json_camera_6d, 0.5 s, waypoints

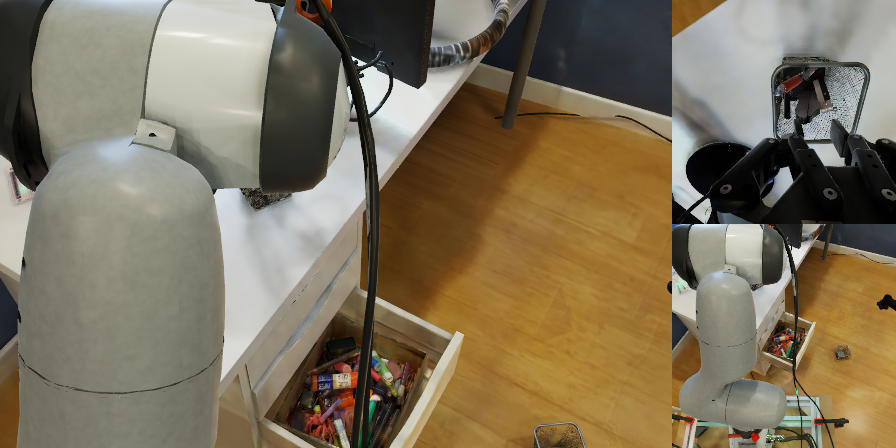R -115 -147 1093, -13 52 84, -87 36 -35, 34. Camera 900, 0 -62 -78
{"arm": {"position": [-0.115, -0.147, 1.093], "rotation": [0.484, 0.775, -0.405, -0.865, 0.356, -0.352], "gripper": 0.034}}

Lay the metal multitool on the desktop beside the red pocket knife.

{"arm": {"position": [-0.124, -0.125, 1.136], "rotation": [0.496, 0.775, -0.391, -0.858, 0.370, -0.356], "gripper": 0.034}}
